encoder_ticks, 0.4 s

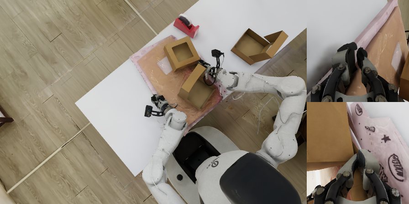R joints -13 -22 -24 -89 60 -5 -21, 526 -374 51, 86 10 -49, -36 -55 -75, 0. L joints 26 -87 5 -66 -73 23 56, 547 -40 50, 83 -5 -56, 44 -56 70, 0. Camera 422 77 1420, 8 -6 -100, -67 -74 0
1899,1793,1776,1031,2730,1988,1804,0,2347,1053,2106,1292,1215,2313,2688,0

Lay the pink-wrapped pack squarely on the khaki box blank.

1892,1769,1778,1037,2725,1956,1821,0,2353,1038,2112,1286,1228,2287,2660,0
